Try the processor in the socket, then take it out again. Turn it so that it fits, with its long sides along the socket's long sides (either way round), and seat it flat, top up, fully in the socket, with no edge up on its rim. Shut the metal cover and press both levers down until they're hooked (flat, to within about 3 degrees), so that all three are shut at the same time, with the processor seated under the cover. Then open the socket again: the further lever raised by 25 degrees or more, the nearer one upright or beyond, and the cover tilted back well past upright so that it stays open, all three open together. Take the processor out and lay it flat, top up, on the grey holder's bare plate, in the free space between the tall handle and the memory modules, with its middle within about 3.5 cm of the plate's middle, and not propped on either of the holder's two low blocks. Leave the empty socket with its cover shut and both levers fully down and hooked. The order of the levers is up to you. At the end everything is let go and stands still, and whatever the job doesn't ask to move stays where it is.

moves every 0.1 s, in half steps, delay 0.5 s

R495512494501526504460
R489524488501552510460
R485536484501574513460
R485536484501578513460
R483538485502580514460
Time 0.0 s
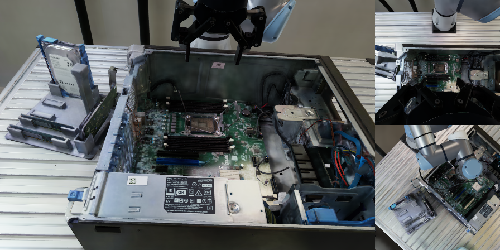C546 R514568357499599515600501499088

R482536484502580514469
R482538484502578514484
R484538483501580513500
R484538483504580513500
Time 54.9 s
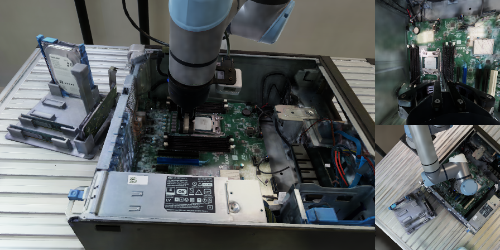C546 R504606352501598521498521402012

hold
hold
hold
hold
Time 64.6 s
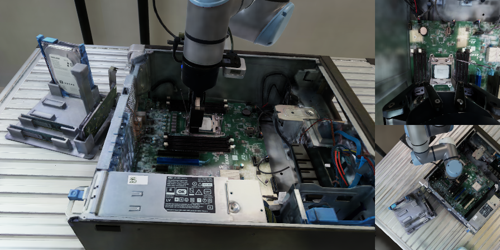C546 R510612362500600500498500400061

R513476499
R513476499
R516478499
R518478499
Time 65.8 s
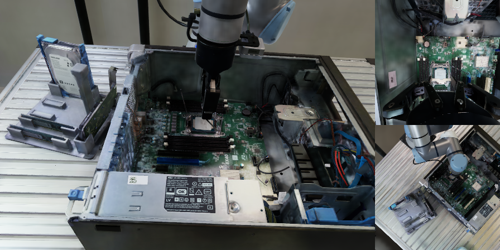C546 R517601362500600500498500400061

R527496499
R530496499
R528500498
R527502499
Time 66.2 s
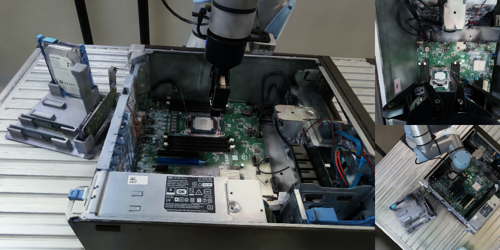C546 R521599362500600500498500400061

R517502498
R516502499
R517504498
R518504499
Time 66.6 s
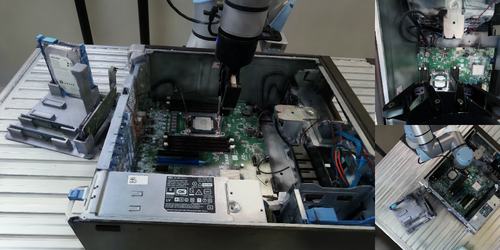C546 R525598362500600500498500400061

R516506499
R514506498
R516508499
R513506499
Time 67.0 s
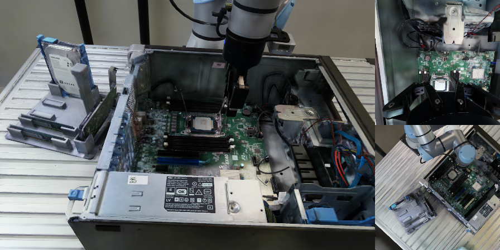C546 R529598362500600500498500400061

R504502499
hold
R500500500500500500514
R500500500500500500506
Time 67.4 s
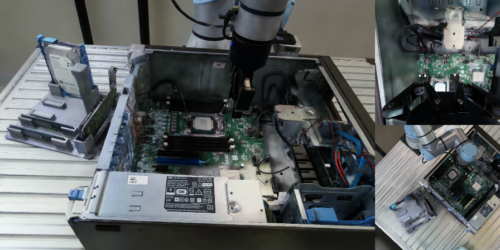C546 R532600362500600500498500400061

R500500500500500500506
hold
R500488500
R500476500
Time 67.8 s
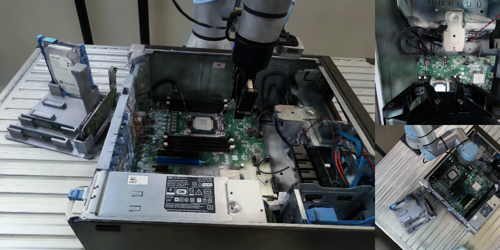C546 R533600362500600500498500400061

R500466497
R500470497
R500482497
R500492497
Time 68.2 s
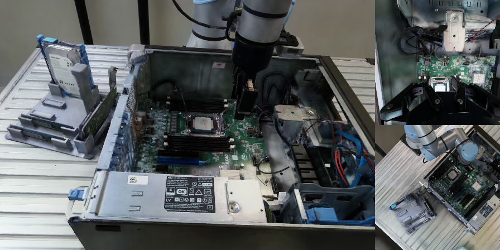C546 R533600362500600500498500400066

hold
hold
hold
hold
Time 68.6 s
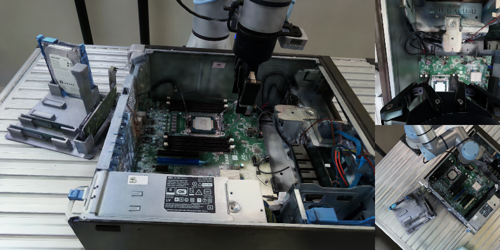C546 R533595362500600500498500400066

R484496501500500500483
R469492502500500500483
R439486502500500500484
R419484502
R411512502
R418542503
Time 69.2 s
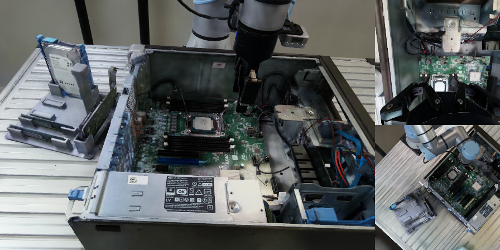C546 R533594362500600500498500400065

R448568503
R472572502
R493562501
R497548503
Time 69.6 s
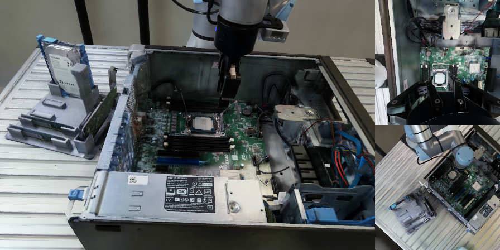C546 R522592362500600500498500400049

R501524501
R501512501
hold
hold
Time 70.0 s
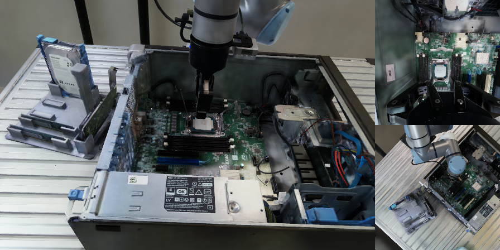C546 R512605362500600500498500400049

hold
hold
R501512501
R501522501
